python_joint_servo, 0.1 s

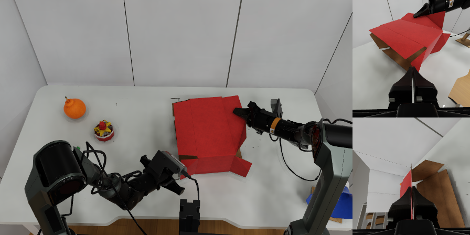R joints -9 112 -50 -71 -60 105, 435 -188 159, 62 74 -27, 4 -37 -93, 3. L joints -56 101 -23 -21 -46 8, 247 19 118, 66 -58 -47, -67 -74 -2, 0. Camera -235 9 980, 62 1 -79, 2 -100 0
right.servo_j([-0.165, 1.953, -0.881, -1.243, -1.047, 1.841])
right.gripper.move(0.003)
left.servo_j([-0.983, 1.765, -0.396, -0.369, -0.795, 0.143])
left.gripper.move(0.000)

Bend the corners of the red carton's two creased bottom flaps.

right.gripper.move(0.000)
left.servo_j([-0.987, 1.833, -0.377, -0.308, -0.971, 0.069])
